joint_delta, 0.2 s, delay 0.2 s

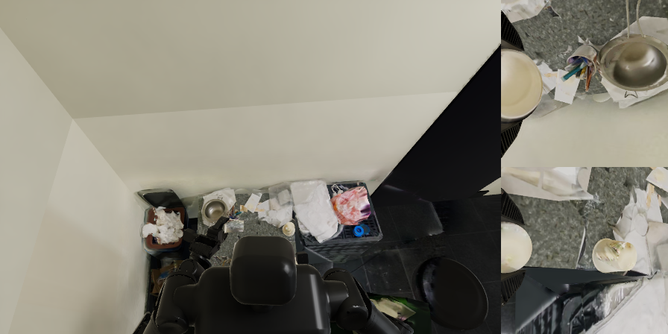R joints 30 -42 32 -115 -42 17 -35, 236 -203 71, 62 7 -78, 11 -99 0, 48. L joints 22 27 -15 -124 115 -3 40, 384 129 208, 66 -40 -64, 65 -13 75, 71. Camera -82 38 1495, 52 -2 -85, -3 -100 1

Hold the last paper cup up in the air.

R487517509538513487517494 L500500500500500500500493
